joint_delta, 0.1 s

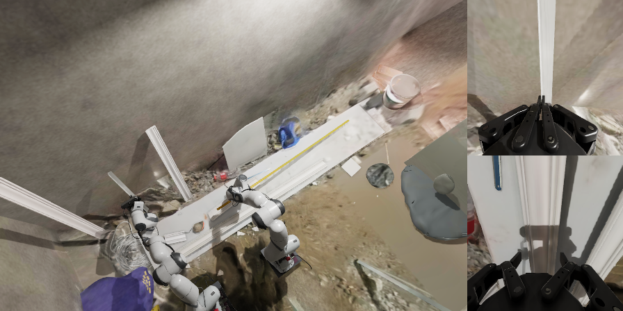R joints -7 25 7 -126 25 146 62, 544 -268 44, -3 28 -96, -100 -9 1, 88. L joints 12 43 -12 -81 -28 184 36, 913 402 312, 86 0 -50, 0 -100 1, 4. Camera 0 -1 2371, 34 -19 -92, -55 -84 -3

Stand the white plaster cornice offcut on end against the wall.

R504503498497499508506499 L498504501498500505502497
